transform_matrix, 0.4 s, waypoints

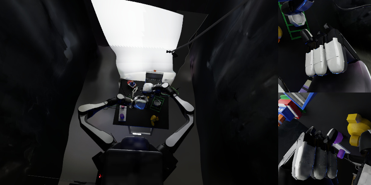R 496 -64 72, -45 22 -86, -43 -90 0, 44, tips 40 106 69, 43 37 75, 23 74 5, 38 72 -10, 49 71 -26. L 428 -26 141, 47 -22 -85, -43 -90 0, 46, tips 33 -108 76, 34 -36 78, 17 -76 7, 31 -76 -4, 42 -80 -24. Camera -171 -5 1272, 51 2 -86, 4 -100 0
right matrix: 0.779 -0.433 -0.453 0.496 -0.374 -0.902 0.217 -0.064 -0.503 0.000 -0.864 0.072; gripper: 0.044; thumb: 0.040 0.106 0.069; index: 0.043 0.037 0.075; middle: 0.023 0.074 0.005; ring: 0.038 0.072 -0.010; little: 0.049 0.071 -0.026
left matrix: 0.770 -0.426 0.474 0.428 -0.364 -0.905 -0.223 -0.026 0.524 -0.001 -0.852 0.141; gripper: 0.046; thumb: 0.033 -0.108 0.076; index: 0.034 -0.036 0.078; middle: 0.017 -0.076 0.007; ring: 0.031 -0.076 -0.004; little: 0.042 -0.080 -0.024

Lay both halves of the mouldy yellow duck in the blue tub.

right matrix: 0.780 -0.432 -0.453 0.499 -0.373 -0.902 0.218 -0.065 -0.503 -0.001 -0.864 0.073; gripper: 0.040; thumb: 0.040 0.107 0.069; index: 0.043 0.036 0.075
left matrix: 0.781 -0.434 0.449 0.436 -0.375 -0.901 -0.218 -0.036 0.499 0.002 -0.866 0.088; gripper: 0.045; index: 0.034 -0.037 0.078
